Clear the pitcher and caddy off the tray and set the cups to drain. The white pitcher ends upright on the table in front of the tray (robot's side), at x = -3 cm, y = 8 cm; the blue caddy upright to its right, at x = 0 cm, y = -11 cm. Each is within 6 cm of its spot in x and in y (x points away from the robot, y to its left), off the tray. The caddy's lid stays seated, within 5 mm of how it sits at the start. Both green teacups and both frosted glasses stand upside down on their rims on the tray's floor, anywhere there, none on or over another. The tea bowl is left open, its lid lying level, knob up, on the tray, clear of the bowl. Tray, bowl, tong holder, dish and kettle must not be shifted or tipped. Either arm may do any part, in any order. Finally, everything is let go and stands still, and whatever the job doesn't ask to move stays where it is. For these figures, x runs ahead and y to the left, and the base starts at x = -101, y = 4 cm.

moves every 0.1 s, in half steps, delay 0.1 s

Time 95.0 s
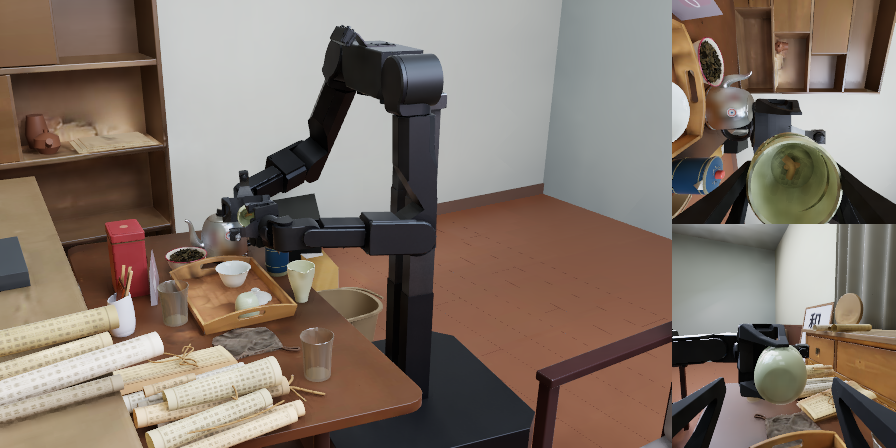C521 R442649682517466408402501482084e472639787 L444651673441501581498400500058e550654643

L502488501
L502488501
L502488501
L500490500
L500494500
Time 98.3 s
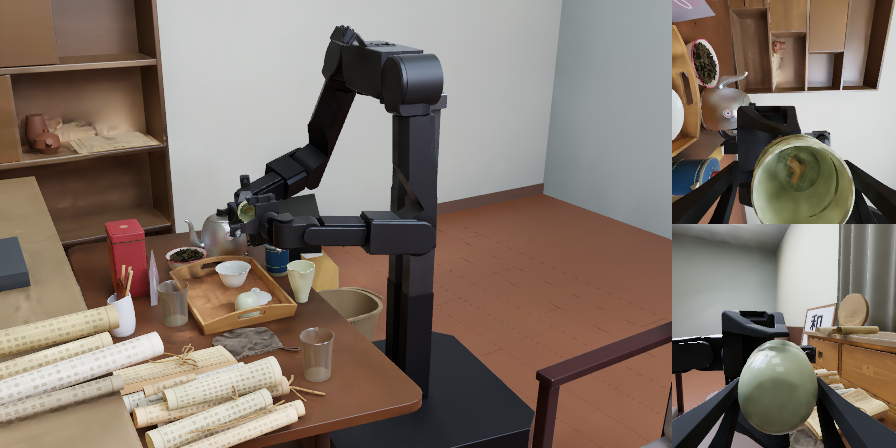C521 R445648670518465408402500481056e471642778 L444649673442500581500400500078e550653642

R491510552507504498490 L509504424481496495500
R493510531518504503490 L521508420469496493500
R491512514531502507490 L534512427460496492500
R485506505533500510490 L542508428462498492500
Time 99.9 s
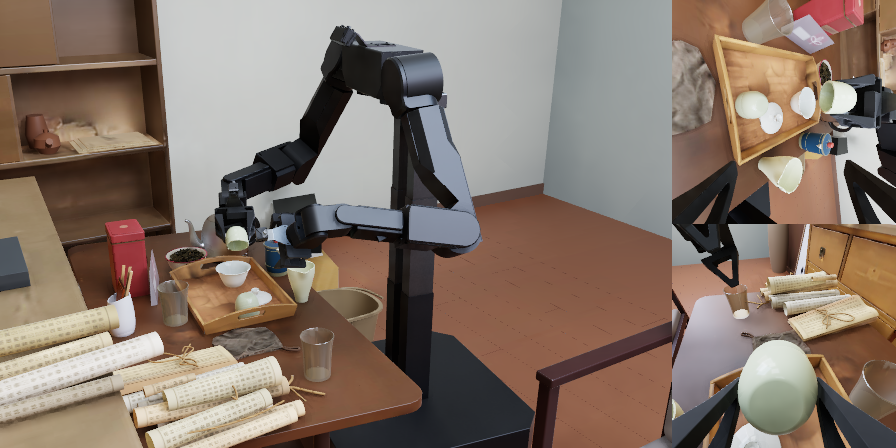C521 R436666665518532407402500481056e462638776 L464658630443560556481424562083e570637610

R489524477528500504490 L538510437469498493505
R491514478520500503490 L536506445475498493500
R491512473516500502490 L535506441473498492500
R489528472524500505490 L536508439467498492500
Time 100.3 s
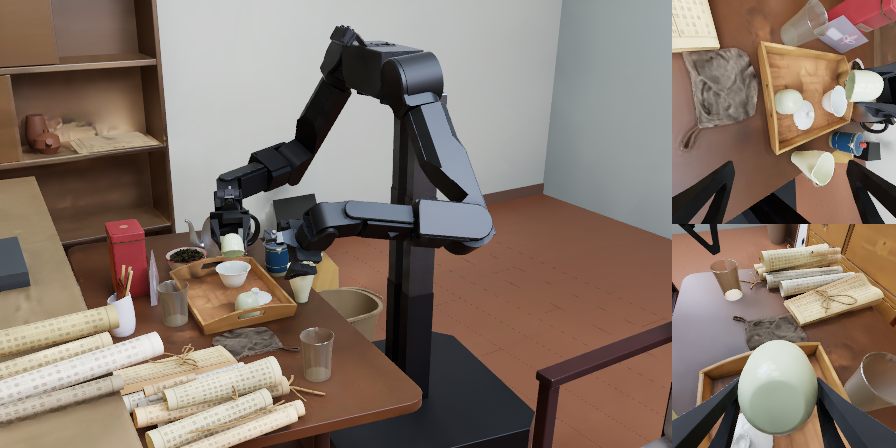C521 R434670661516548414402500481056e458637770 L470661620445571543476437574087e575631605

R490522475518500503490 L535506447473498492500
R490520471520500503490 L533504446475498493500
R484534475530500505490 L536508439471498491500
R490524475521500501490 L536506445476498491500
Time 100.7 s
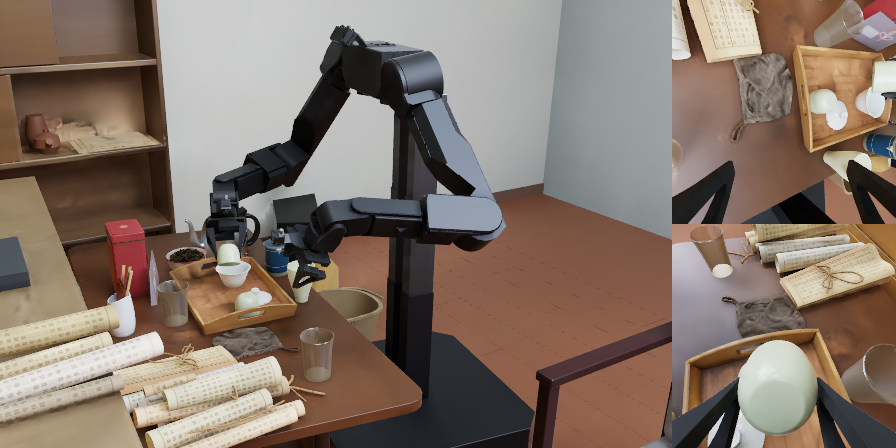C521 R432675657515563424402500481056e455636763 L475663610448580528472453584087e579626602

R492518476518500503490 L534506442476498491505
R490528486524502505490 L538510438475498493505
R490526481522502504490 L542510435476498491500
R491522479526500504490 L542516428470498489500
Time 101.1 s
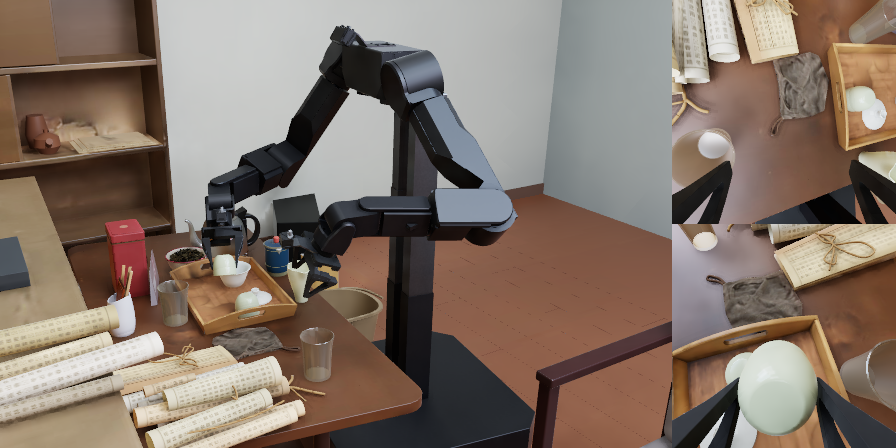C521 R430680653513574434402500482056e452634754 L481665600451586514469468590091e583621598

R489526479532500506490 L541524426464496487500
R492516482520500503490 L534520449476496489500
R497514486522500504490 L529524464478498490500
R493524497535500505490 L527530461472498489500
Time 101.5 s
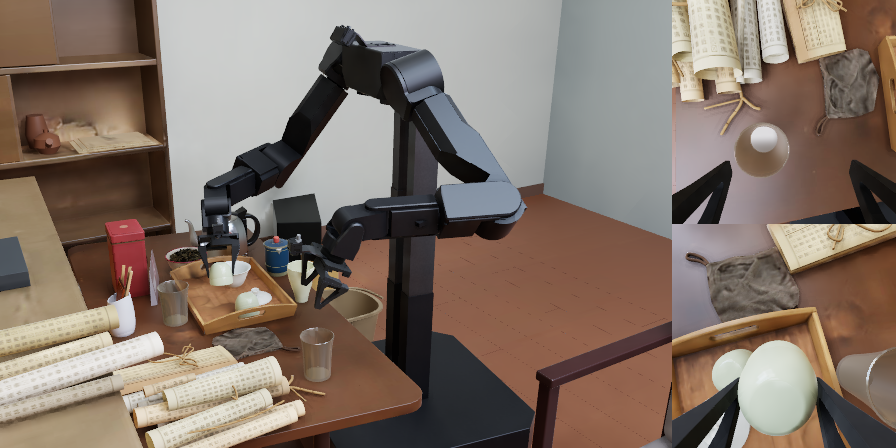C521 R428684650510585449402500481056e449631745 L487668588454589494466488593091e586616596

R493526491530500505490 L524552475483498489500
R495518485518500503490 L518562487495500492500
R499516497513500500490 L514550492500500494500
R495530507508502501490 L508536495
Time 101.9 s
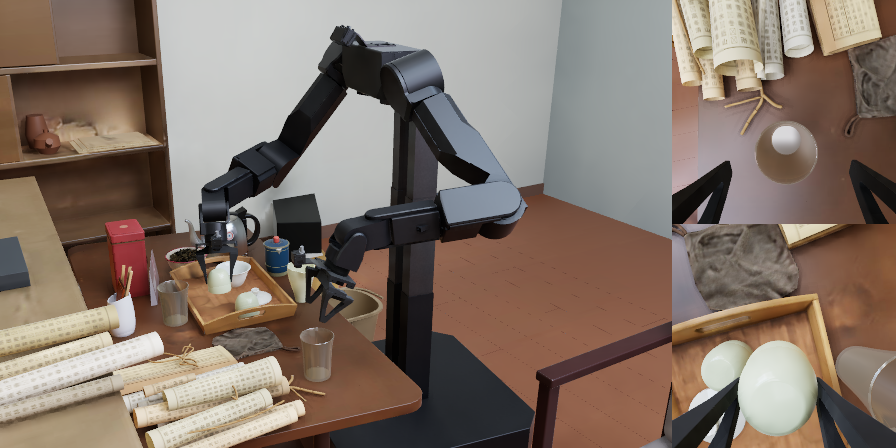C521 R427687648507593464402500481056e447628737 L490675584458589485465500594091e586616596

R493534506 L503526499
R499532504 L503526499
R499526502 L499520497
R498514499 L500512496
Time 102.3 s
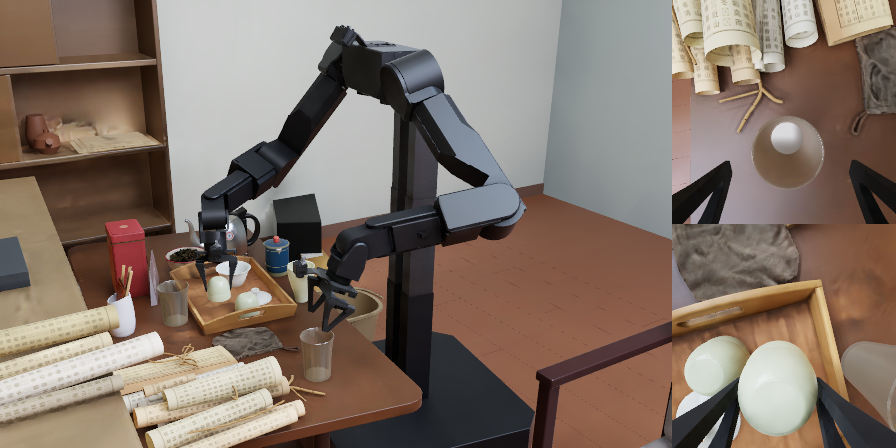C521 R426693649507594467402500481056e447628735 L491680584459590485465499594091e586618597

R498510499 L498506495
R496512499 L499504497
R498514499 L499504497
R500516500 L499504497
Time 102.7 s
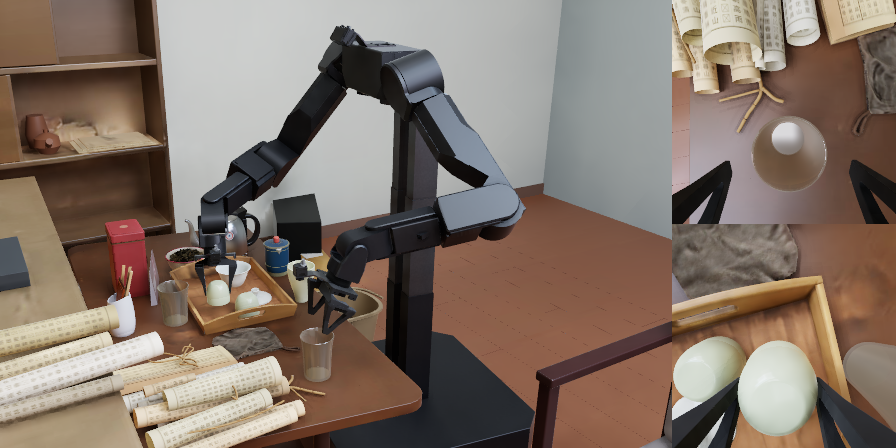C521 R426696649507594466402500481056e447627734 L491681584459590485465500594091e585618597

R500516500 L499504497
R500510500
hold
hold
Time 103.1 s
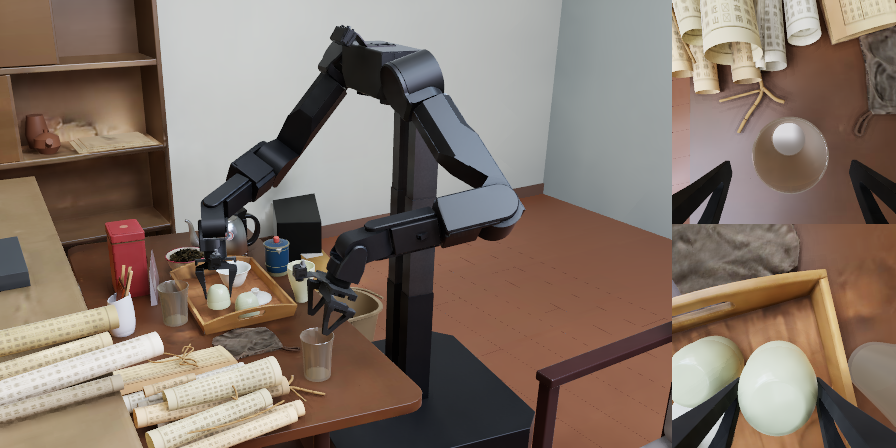C521 R426698650507594467402501482056e447627733 L490681584459590485465500594091e585618597

hold
R495506502 L496512499
R492514510 L494524500
R489524517 L496538500
R487528523 L497544501
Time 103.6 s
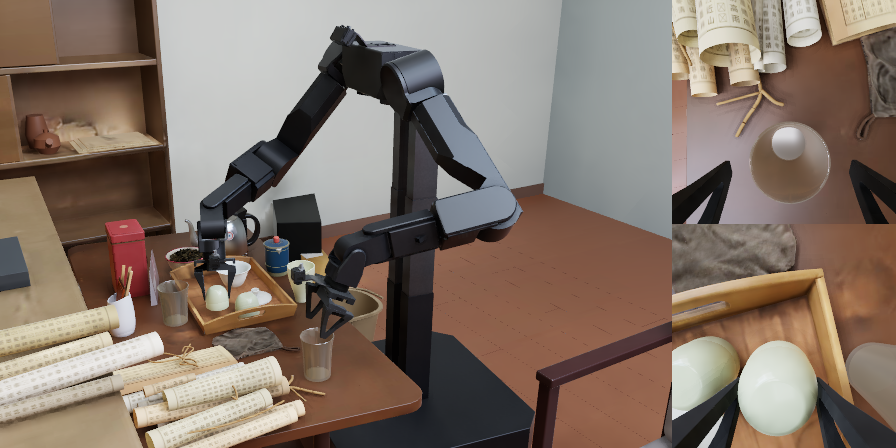C521 R425699650506594466402500481056e447626733 L489684584458590485465500594091e584620598

R488530521 L501544498
R490528515 L503544497
R496524509 L505536498
R503522503 L505530498
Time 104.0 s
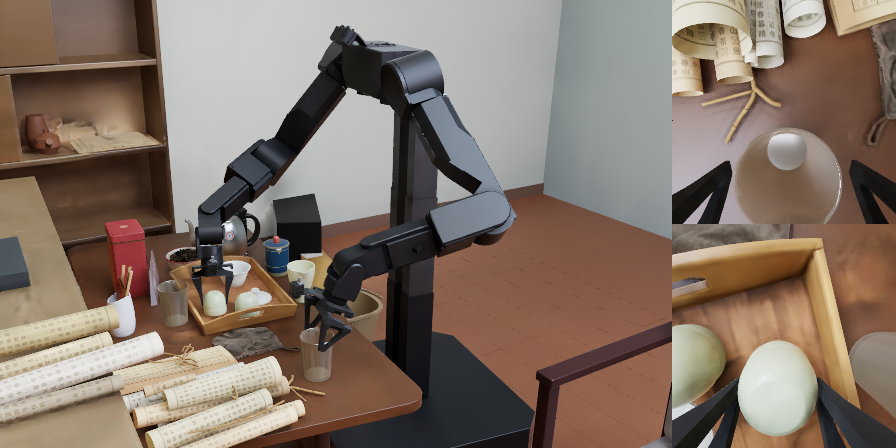C521 R423705653506594466402500482056e446625732 L489692584458590485465500594091e582623599

R504514500501500498516 L503516499
R501508503501500498516 L501506498
R500506506501500498514 L501502498500500500467
R499506508 L500502500500500500467
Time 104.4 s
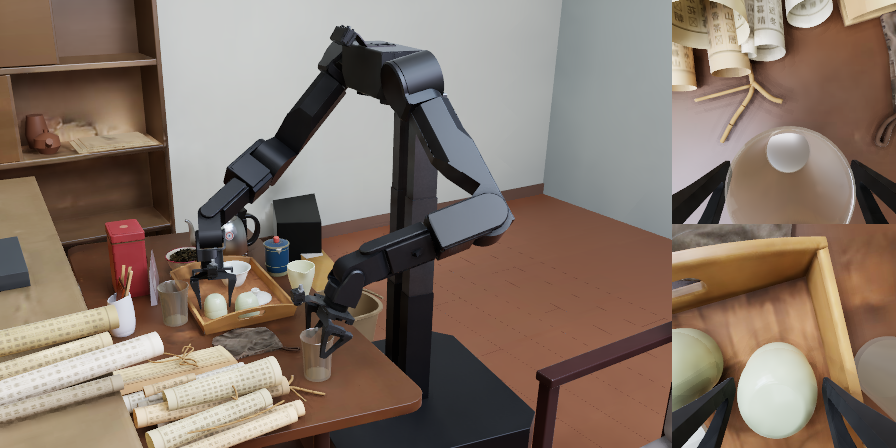C521 R423706652507594466402501481070e446625730 L489695584459590485465500594085e581624600

R500498522503502499500 L503502499501498498480
R504492536503504497500 L502502501501498498487
R502468533 L508486497499500497487
R498462544 L514470490499500497487
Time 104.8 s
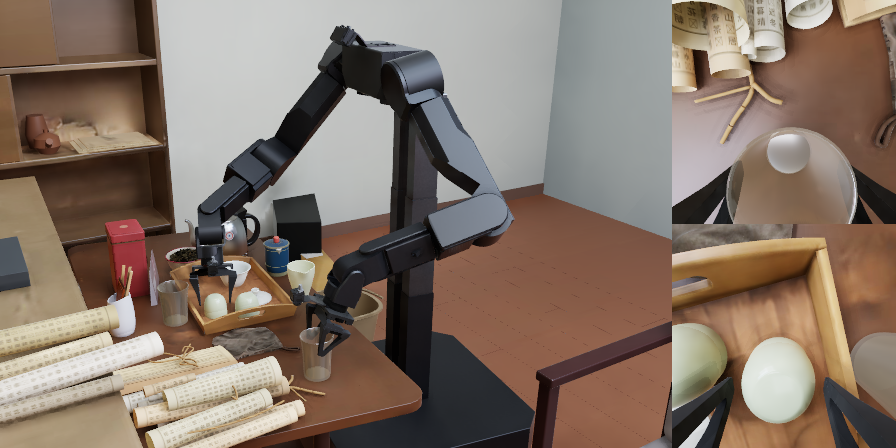C521 R423703653507595468402501481071e446625733 L489695584459590485465500594073e581623600

R501458532487502495500 L510448495502500501490
R504458517474502495500 L503430499505502504490
R509468522466502494500 L482422513515506510490
R512474530462502492500 L470426529527506514490
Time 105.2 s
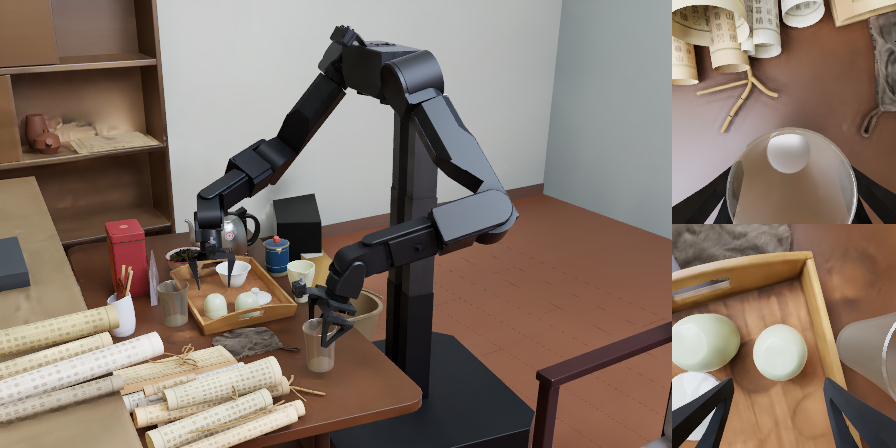C521 R423694656509590457402501481071e446628744 L490689586460591491464494593073e583622599

R511476538467502492500 L465442542527504512490
R508472535471502493500 L463452548525504512490
R508474524476502495500 L460458545523502513490
R510474530474502495505 L458458550520502514490e488528521
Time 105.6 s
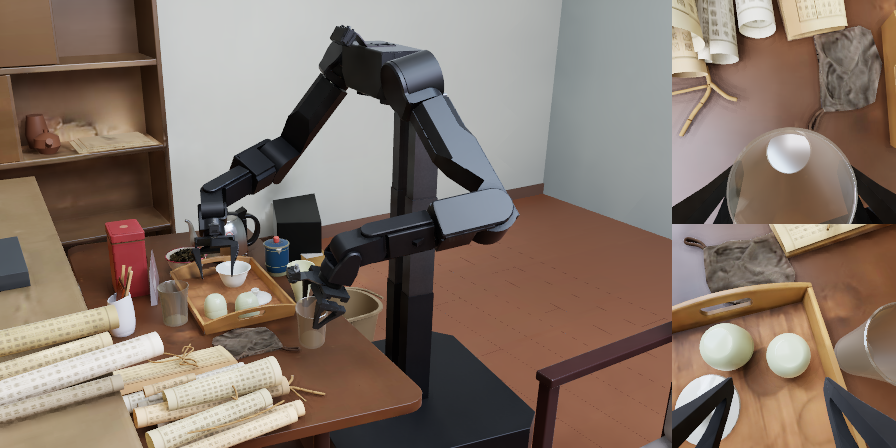C521 R424687659512578438402500480071e448631756 L485681594455589510467474591073e582621599

R516472538471502493505 L458460561524502511490e486532525
R511482545479502494500 L460462555523502513490
R511480551477502493500 L459458553522504515490
R515468551471502493500 L464460557527502512490
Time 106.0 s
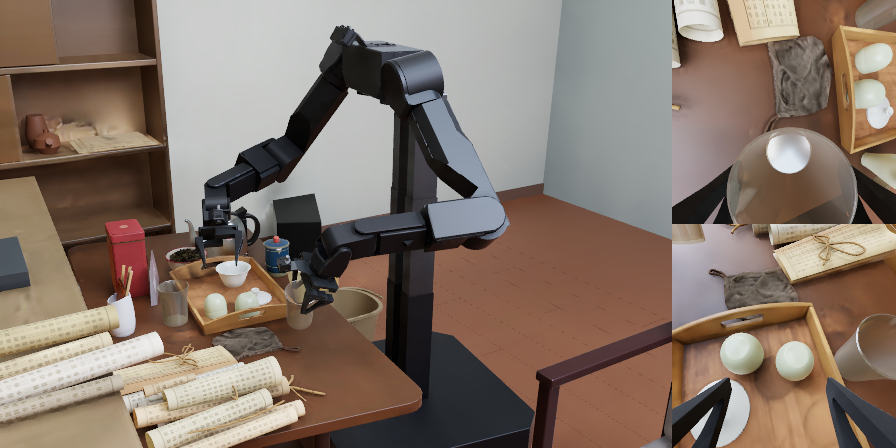C521 R427681663515564425402499480075e451632765 L479677606451584524470457585073e579627603

R513478550479504494500 L467464547521502512490
R513486552479504492500 L466464551523504513490
R514476544471502491500 L464462555528504511490
R510486542481502495500 L466466545522502510490
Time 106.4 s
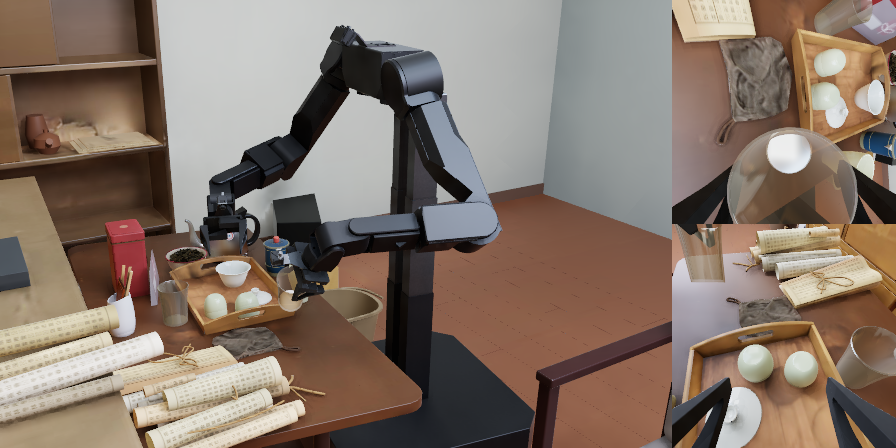C521 R429674668518547413402500480075e454633774 L473673616447575540474441576073e576631606

R507492550482504496505 L466468549524502511490
R512480547472502494505 L470466557528504511490
R511488545481502495500 L471470549522502510490
R508492548481504493500 L470472551522502508490
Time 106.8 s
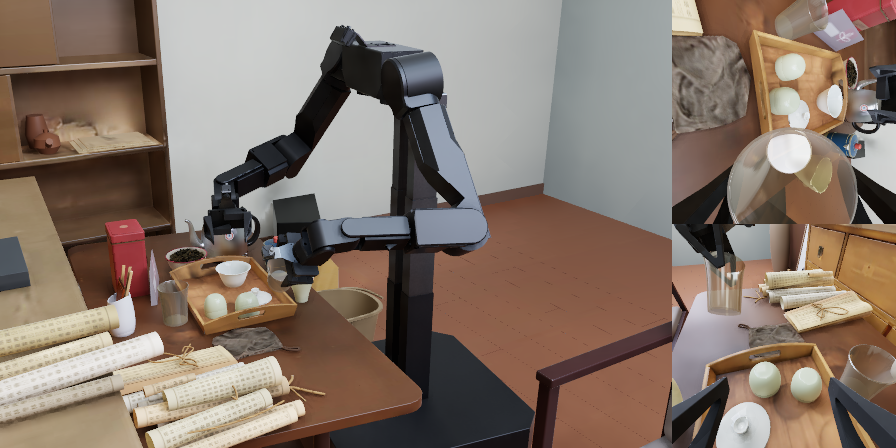C521 R431669674519529406402500480079e458633780 L467668626443564552478427565073e572636610

R510478547472502494500 L470468557528504511490
R508490546481502495500 L470470551524504511490
R510490548483504494500 L472474551524502509490
R513478550477502493500 L471474553529502509490
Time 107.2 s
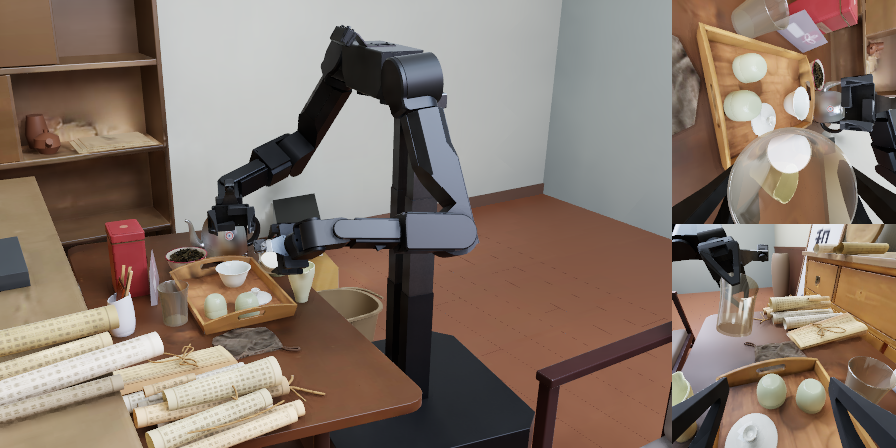C521 R433664679519511403402500480079e460633785 L461663636441551563483416552073e567641615

R512486547482502496500 L474476548523504507490
R511486549482502496500 L472474552525504507490
R515472552474502495500 L470470553529502509490
R514480548481502495500 L474476548524502509490
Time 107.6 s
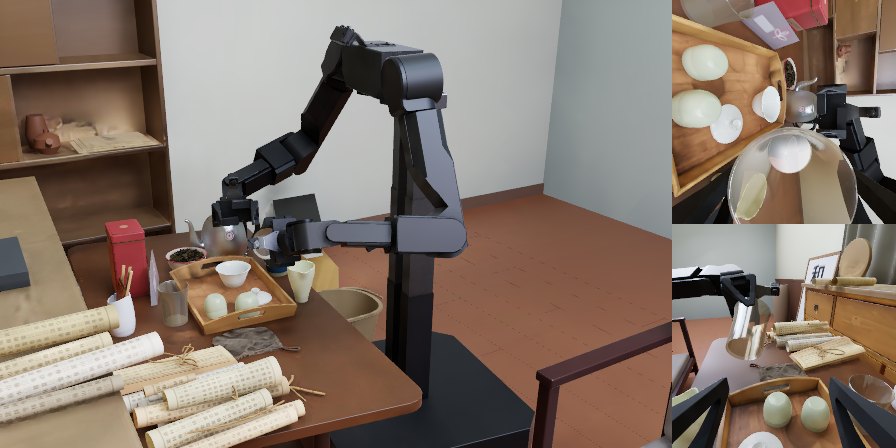C521 R435658685520493402402500480079e463633790 L456659646440537571488408537073e563645621

R514486542481502495506 L474476552524504509490
R514478537474502495506 L472474552529502509490
R512486532481502495500 L474476546525502507490
R511492528481504495500 L476476547523504507490
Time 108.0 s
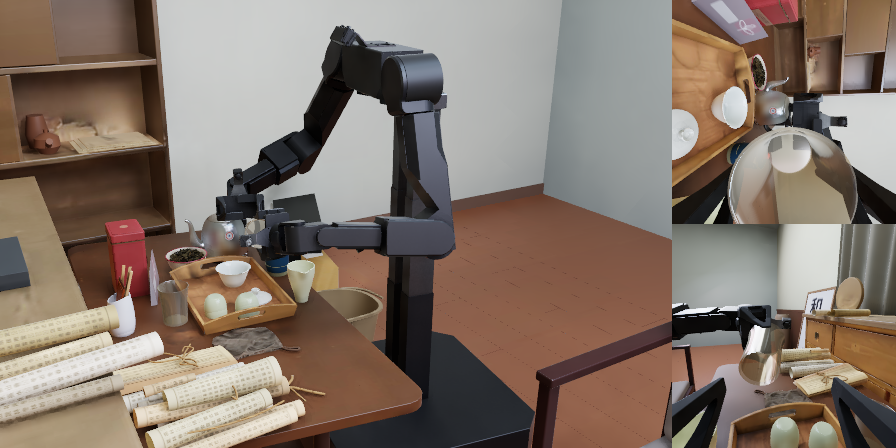C521 R438652690519474405402500480084e466633792 L451655656440520577493402520073e558649628

R509490522479504494500 L480478537521502508490
R510496519481502493500 L477478538521502508490
R506504513491502495500 L488484527514502503490
R507508498491502495500 L489486517509502503490
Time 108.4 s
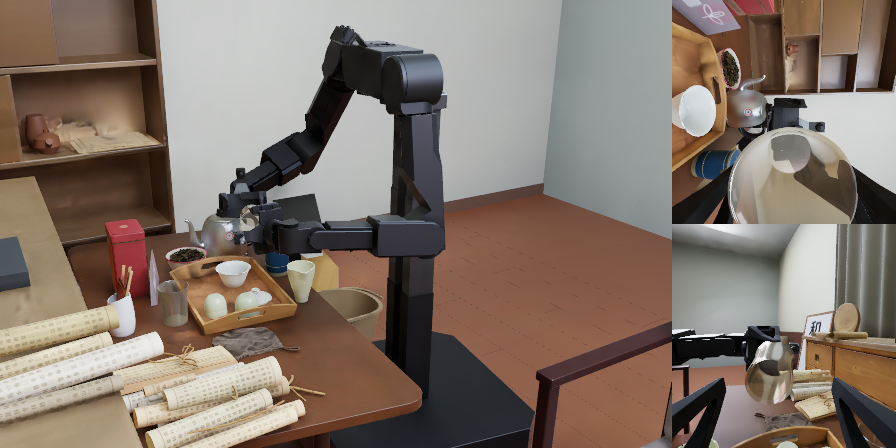C521 R439649693518461410402499480084e468634793 L447652664441507580497400507073e554651635

R511504493488502493500 L491484514509502505490
R512506490488502493500 L487484519513500505490
R510508497493500495500 L493488514509500503490
R510514497 L498492506
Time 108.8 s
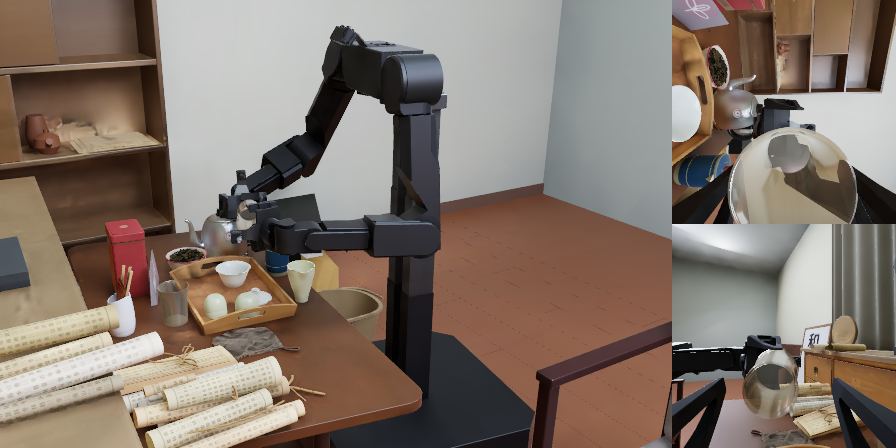C521 R439647692517453414402499481084e468636790 L445651667441502581499400501073e552652637

R508512495 L501492498
R509508488 L501492498
R510506485 L501492498
R507506486 L501494498
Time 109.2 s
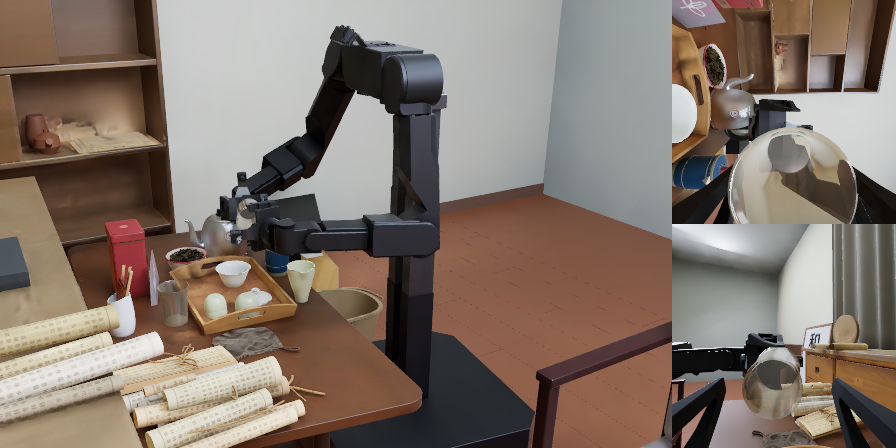C521 R440648690517453414402499481084e468636789 L445651668441501581499400500073e551652638

R507508494 L501496498
R504508500 L501498498
R503506503
R503506503
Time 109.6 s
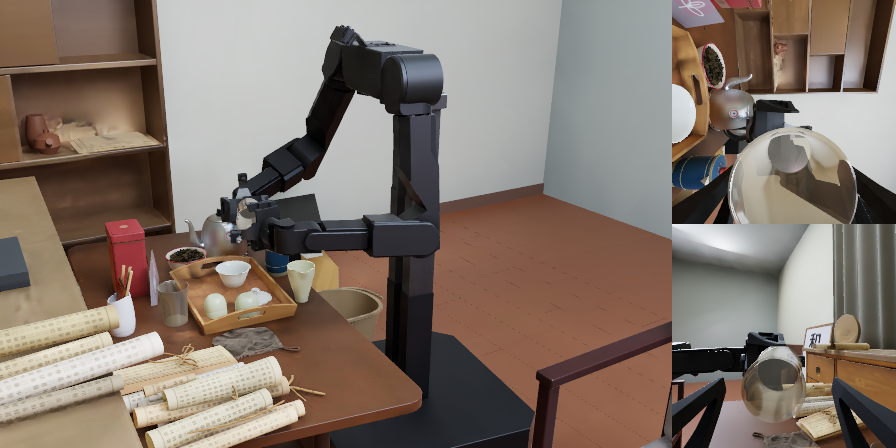C521 R441648688517453414402499481084e469637787 L445650668441500581499400500073e551652638

R503506503
R501504503
R501506503
R503506503
R503504503
R504502501
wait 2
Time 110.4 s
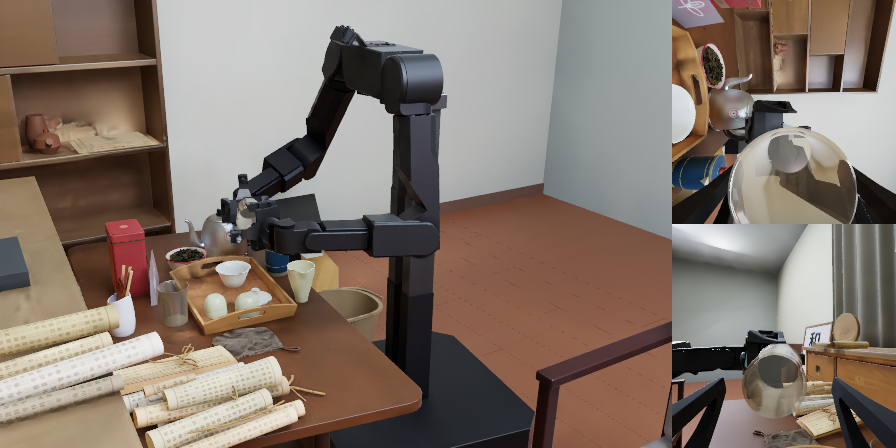C521 R441649688517453413402500481084e469637787 L445650668441500581499400500073e551652638

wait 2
R504502489
R508502478
R514500463
R518498451
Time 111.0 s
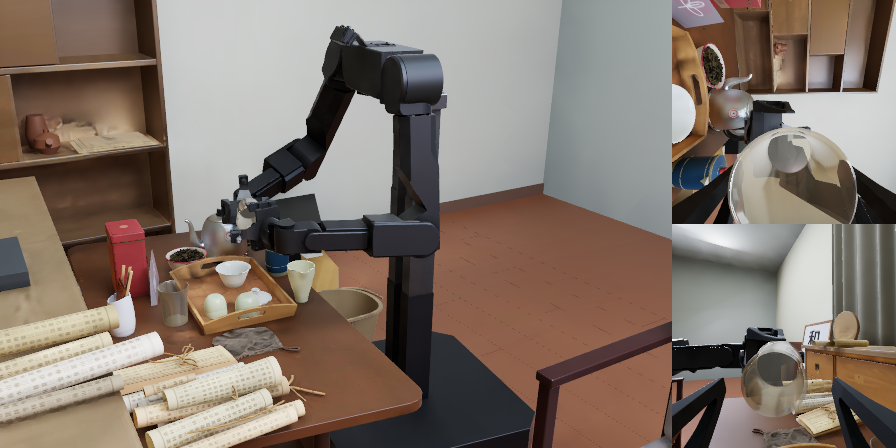C521 R442650686516454413402500482084e469638786 L445650668441500581499400500073e551652638

R514496452
R508496456
R503498465
R500496470
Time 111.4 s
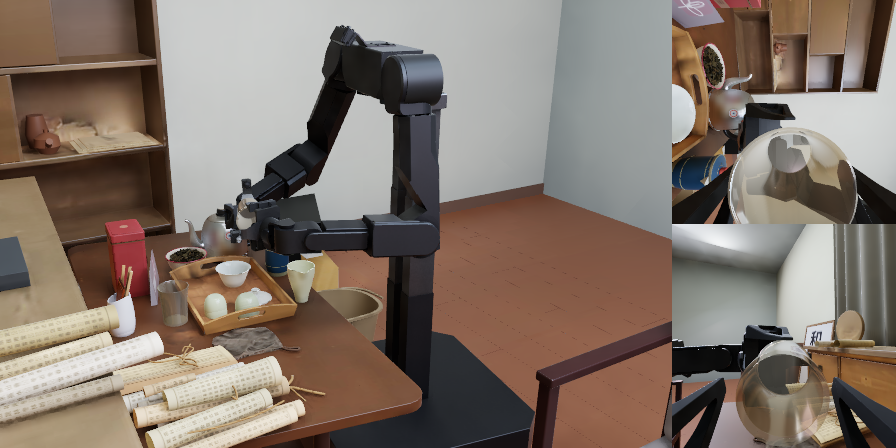C521 R445650679516453413402501481084e470641781 L445650668441500581499400500073e551652638

R497494480
R494492487
R491492490499500502463
R491492490499500502463
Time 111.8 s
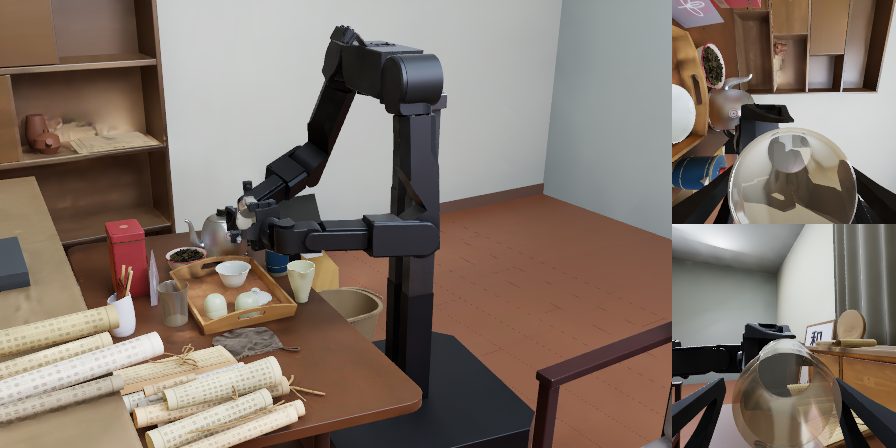C521 R446650676516453413402501481078e471642779 L445650668441500581499400500073e551652638

R493490491499500502475
R499492491497500501487
R501492492499500502487 L500500500500500500523
R499492491498500499487 L500500500500500500523
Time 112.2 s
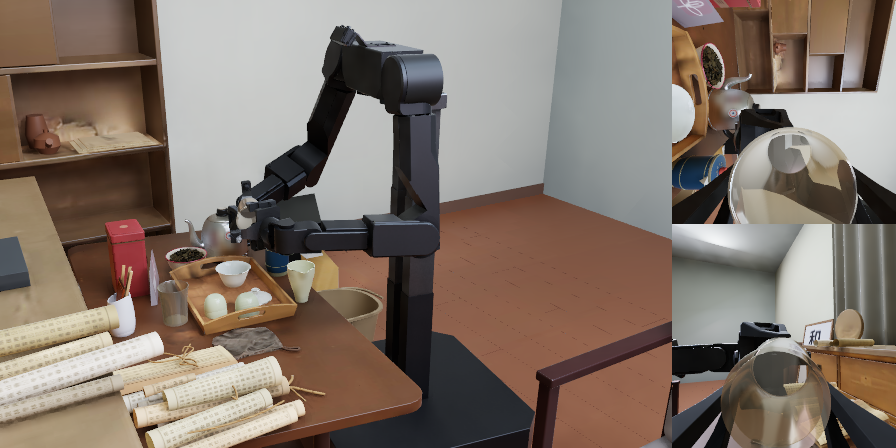C521 R445650676516454413402501482061e470641779 L445650668441500581499400500075e551652638

R500492496 L500500500500500500517
R497494503
R494498504
R494498504
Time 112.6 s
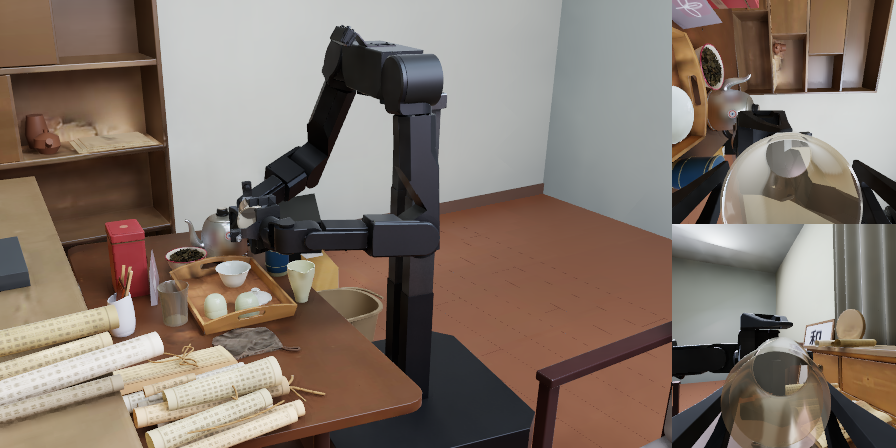C521 R445650674516454413402501482061e470642778 L445650668441500581500400500094e551652638

R496498505
R497502526 L505506476497500497500
R497504548 L509508454494498498500
R494510557509502499490 L508508443492498499500
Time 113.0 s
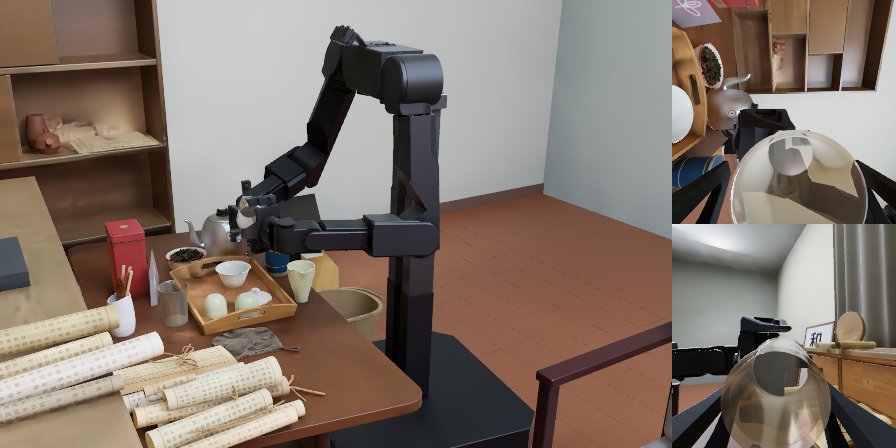C521 R445649676516452414402500481061e470641779 L445649667441500581500400500094e551652637

R492516550514506497490 L506508443493498497500
R491514535524510494490 L494508464480500497500
R490512522533512493490 L485510477465502496500
R482508525534512496490 L475508482458504497500
